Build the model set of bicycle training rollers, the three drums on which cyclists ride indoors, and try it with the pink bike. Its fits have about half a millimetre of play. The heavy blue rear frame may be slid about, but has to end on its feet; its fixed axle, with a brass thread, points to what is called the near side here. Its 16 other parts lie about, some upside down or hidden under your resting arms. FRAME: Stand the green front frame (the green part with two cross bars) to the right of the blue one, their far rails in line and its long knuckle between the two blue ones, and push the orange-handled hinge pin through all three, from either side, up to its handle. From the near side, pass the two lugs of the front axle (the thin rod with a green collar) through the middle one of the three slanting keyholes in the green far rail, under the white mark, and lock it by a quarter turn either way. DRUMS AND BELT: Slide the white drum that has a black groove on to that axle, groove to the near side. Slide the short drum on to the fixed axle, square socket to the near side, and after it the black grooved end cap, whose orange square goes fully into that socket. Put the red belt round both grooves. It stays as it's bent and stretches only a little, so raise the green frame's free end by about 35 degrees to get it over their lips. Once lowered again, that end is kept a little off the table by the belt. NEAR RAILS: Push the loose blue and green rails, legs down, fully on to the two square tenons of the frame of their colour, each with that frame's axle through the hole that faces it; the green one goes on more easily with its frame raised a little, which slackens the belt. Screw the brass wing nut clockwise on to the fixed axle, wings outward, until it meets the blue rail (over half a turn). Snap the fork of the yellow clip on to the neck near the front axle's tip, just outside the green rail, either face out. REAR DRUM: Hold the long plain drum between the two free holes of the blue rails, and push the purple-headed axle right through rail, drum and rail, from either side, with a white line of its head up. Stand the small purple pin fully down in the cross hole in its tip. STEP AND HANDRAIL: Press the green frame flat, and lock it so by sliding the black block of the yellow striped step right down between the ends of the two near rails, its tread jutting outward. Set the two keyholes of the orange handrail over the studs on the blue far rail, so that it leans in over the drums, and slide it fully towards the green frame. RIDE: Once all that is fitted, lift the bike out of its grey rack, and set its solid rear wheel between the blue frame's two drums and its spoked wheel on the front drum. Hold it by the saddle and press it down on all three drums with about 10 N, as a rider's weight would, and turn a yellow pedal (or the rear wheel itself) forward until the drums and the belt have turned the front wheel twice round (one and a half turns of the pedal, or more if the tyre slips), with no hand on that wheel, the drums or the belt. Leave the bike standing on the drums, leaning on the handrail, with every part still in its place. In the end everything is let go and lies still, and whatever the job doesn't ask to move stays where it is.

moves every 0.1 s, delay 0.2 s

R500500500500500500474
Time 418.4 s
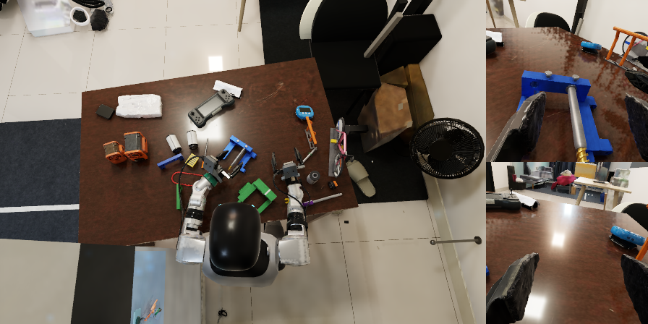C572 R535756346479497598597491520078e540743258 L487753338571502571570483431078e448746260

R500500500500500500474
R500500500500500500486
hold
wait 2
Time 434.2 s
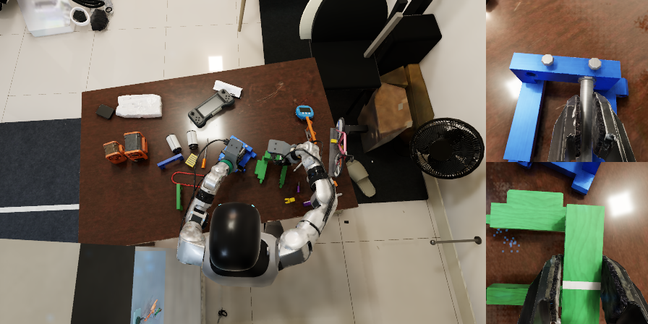C572 R526761338446583512524501597030e557710288 L493765347547558566582499442012e453740278

R500498502
R500497502
R501497502
R501498502
R502498503
R502498503 L501500496500495499490
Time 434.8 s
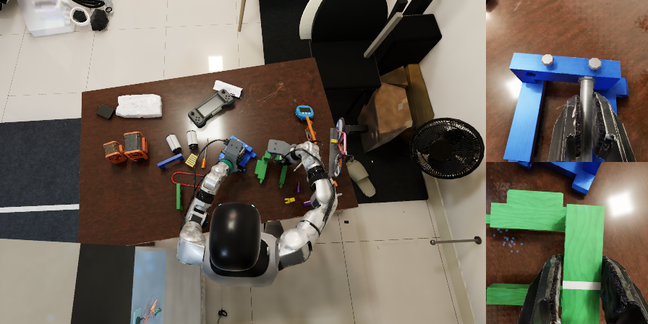C572 R526761338446583512523501597030e557710288 L493765347547558566582499442012e453740277

R502498503 L502500492500490499490
R501497503 L503500488500487499490
R501497503 L506500485499488499490
R501497503 L508500485499489498490
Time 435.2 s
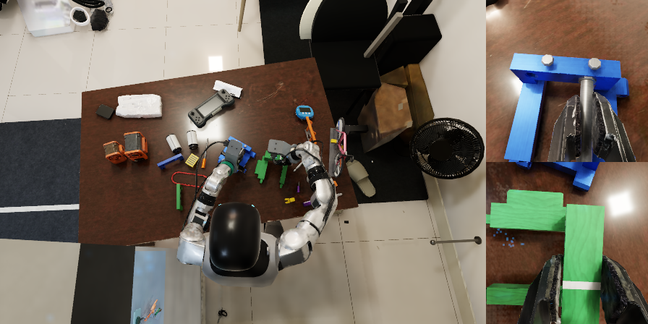C572 R526761338446583512524501597030e557710288 L492765346540557571587501451012e456742275

R501498503 L509500486499491498490
R501497503 L510500488499494498490
R501497502e499498501 L511500491499498498490e507502494
R500497502 L512500490499498497490
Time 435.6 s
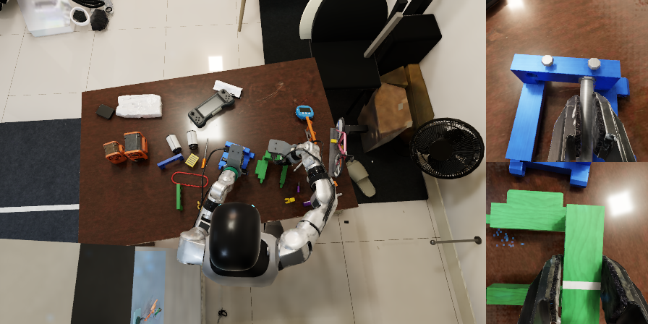C572 R527761338446583513524501597030e557710288 L492765343525558578595502468012e461744270

R500497502e499499501 L512500491499500497490e504502495
R501497503e499499501 L511500493499501497490e501501497
R501497503e499498501 L512500494499503497490e497500500
R501497503 L513500492499500497490
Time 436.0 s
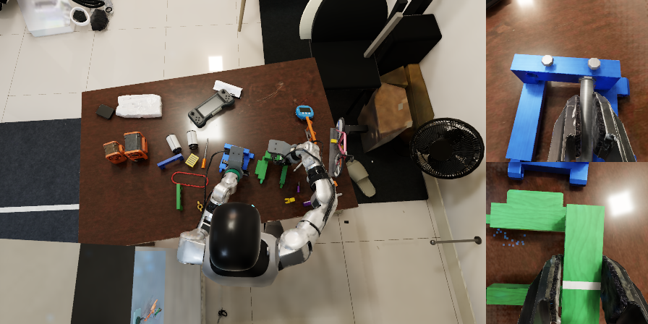C572 R527761338446584512523501597030e557710288 L491765342521558579596502472012e463745269

R500497503e499499501 L513500492499500497490e503501496
R500497503e499499501 L513500493499502497490e500501498
R500496503 L514500491499501496490
R500497503 L514500492499501496490
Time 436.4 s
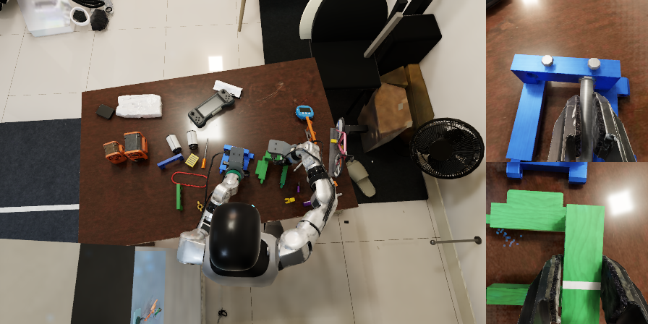C572 R527761338447584512523501597030e557710288 L491765341518558580597503476012e463745268

R500497503 L514500493499502496490
R500497502 L514500494499504496490
R500497502 L514500494499504496490
R500497502 L514500494499504496490
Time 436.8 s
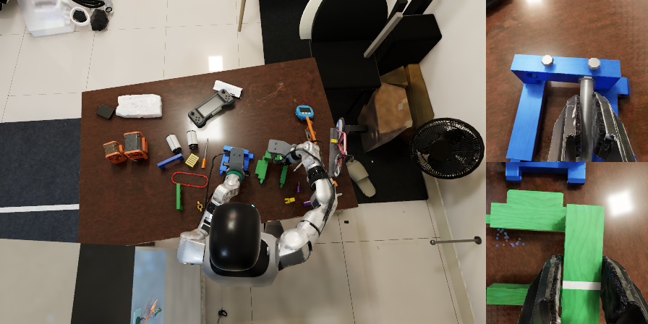C572 R527761338447584512523501597030e557710288 L491765341516558580598503479012e463745268

R502498503 L514500494499504496490
R502498503 L514500494499504496490
R501498503 L514500494499504497490
R500497502 L513500494500504497490
